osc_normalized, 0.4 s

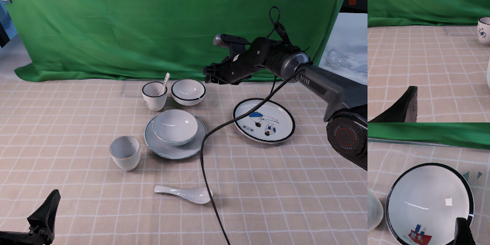R 578 -71 108, 56 37 -74, 26 -93 -26, 40. L 177 286 154, 97 -5 -25, -5 -100 2, 99. Camera 14 31 518, 68 -2 -73, 1 -100 3

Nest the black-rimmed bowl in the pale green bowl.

[0.056, 0.044, -0.076, 0.000, 0.000, 0.000, 0.19, 0.000, 0.000, 0.000, 0.000, 0.000, 0.000, -1.00]
